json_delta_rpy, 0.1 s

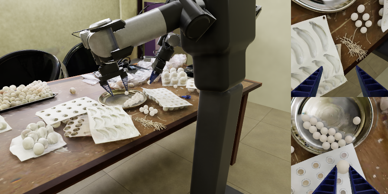R 417 -66 103, 32 39 -86, 79 -62 2, 23. L 313 262 157, -22 -26 -94, -60 -72 34, 69. Camera -464 896 543, 64 -67 -38, -72 -69 0

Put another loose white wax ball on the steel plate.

{"right": {"position": {"x": 10.7, "y": 23.4, "z": -0.2}, "rotation": {"roll": 1.0, "pitch": -0.6, "yaw": -1.9}, "grip": 0.16}, "left": {"grip": 0.68}}
